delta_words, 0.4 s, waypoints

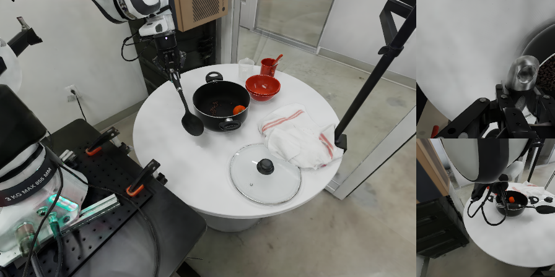R -150 457 707, 12 95 -28, 93 -1 37, 23. Camera 650, -3 76 65, 100 4 0

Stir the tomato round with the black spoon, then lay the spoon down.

R left 26 down 61 near 28 tipnear 9 ccw 2 tipright 3 close 23
